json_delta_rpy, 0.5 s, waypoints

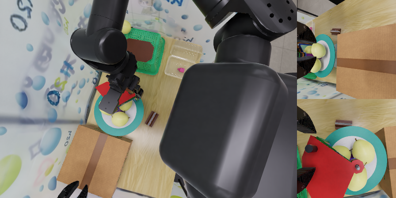R 270 -96 313, 2 6 -100, 98 -21 1, 69. L 335 296 380, -11 -56 -82, 99 -11 -6, 27. Camera 156 19 973, 4 -15 -99, -97 -25 0

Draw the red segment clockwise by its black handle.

{"right": {"position": {"x": -2.2, "y": 1.4, "z": 6.8}, "rotation": {"roll": 5.5, "pitch": -0.8, "yaw": 40.8}, "grip": 0.67}, "left": {"position": {"x": 0.1, "y": -0.1, "z": 0.0}, "rotation": {"roll": 0.0, "pitch": 0.1, "yaw": 0.1}, "grip": 0.26}}
